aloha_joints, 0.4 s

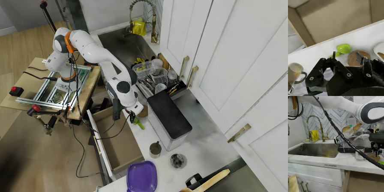R joints -8 30 -26 -88 21 119 -55, 631 -327 60, 9 3 -100, -25 97 0, 64. Camera 796 -838 1092, -10 55 -83, 98 18 -1
[-0.132, 0.526, -0.461, -1.534, 0.368, 2.082, -0.956, 0.75]

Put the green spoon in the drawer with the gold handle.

[-0.138, 0.532, -0.458, -1.524, 0.372, 2.078, -0.960, 0.75]
